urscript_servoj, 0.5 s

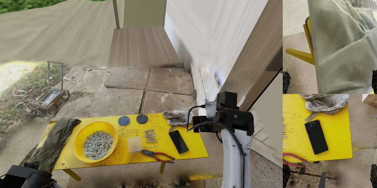R joints -14 77 99 -85 -5 -13, 272 -278 307, 47 -2 -88, -1 -100 2, 94. L joints 83 110 58 -12 38 -14, 158 608 21, 66 25 -71, 75 -14 65, 94. Camera -78 -4 871, 70 2 -71, 1 -100 -2
servoj([-0.2443, 1.3378, 1.7310, -1.4797, -0.0943, -0.2228]) # right
rq_move(0) # right
servoj([1.4444, 1.9218, 1.0069, -0.2045, 0.6612, -0.2510]) # left
rq_move(0) # left

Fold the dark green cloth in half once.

servoj([1.4371, 1.9993, 0.9716, -0.0591, 0.6582, -0.2340]) # left
